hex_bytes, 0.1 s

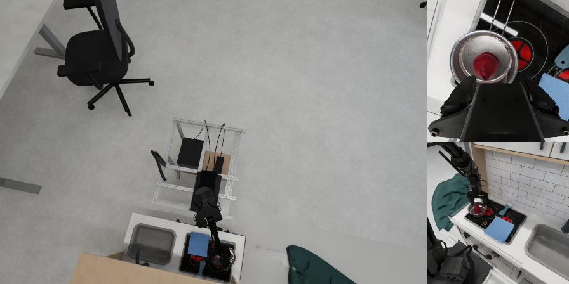R 49 1294 -172, -3 100 1, -96 -3 -26, 52. Camera 1434, 0 94 33, 100 0 0

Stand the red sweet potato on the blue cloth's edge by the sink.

81B7EB8098088047EF000
